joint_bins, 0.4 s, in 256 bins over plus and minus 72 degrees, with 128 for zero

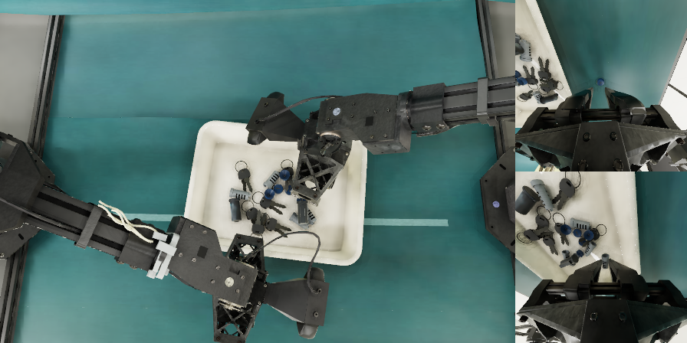R joints -8 16 20 1 56 15, 57 -97 38, -1 -4 -100, 91 -42 1, 14. L joints -18 29 0 0 64 -9, -144 40 34, 1 4 -100, -98 17 -1, 26. Camera -179 -3 797, 29 2 -96, 2 -100 -2

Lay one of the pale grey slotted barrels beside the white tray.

99 108 145 127 131 74 31 153 115 132 129 136 222 151
